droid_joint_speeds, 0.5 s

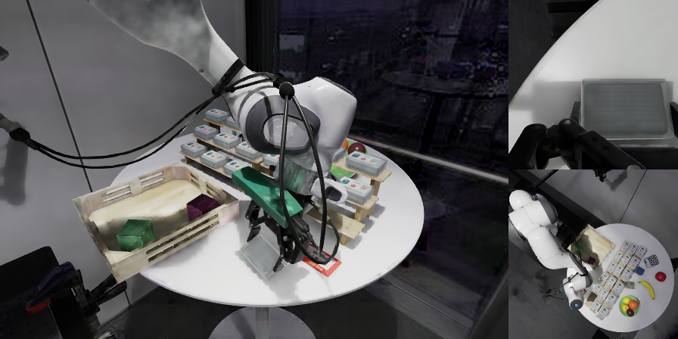R joints -5 31 -19 -109 13 118 -25, 495 -197 25, -31 16 -94, 11 99 13, 76. Camera 200 -490 453, 60 64 -49, 73 -69 -1

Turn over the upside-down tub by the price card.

[-0.42, -0.30, 0.44, -0.56, 1.22, 0.83, -1.52, 0.56]
